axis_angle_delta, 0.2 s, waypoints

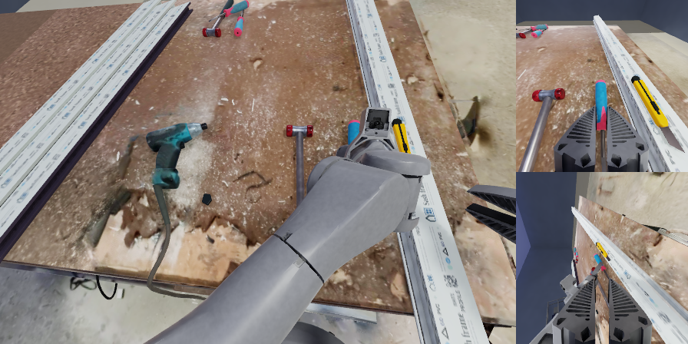R 524 -255 153, 69 52 -50, -39 -30 -87, 30. L 708 -105 29, 69 -8 -72, -10 -100 1, 24. Camera 327 24 537, 50 17 -85, 13 -98 -12

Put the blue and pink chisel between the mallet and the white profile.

right position: 0.0 0.0 0.0; rotation: -0.87 -0.40 0.28 0.1; gripper: 3.1
left position: 0.1 0.0 0.1; rotation: 0.14 -0.44 0.89 0.4; gripper: 0.0
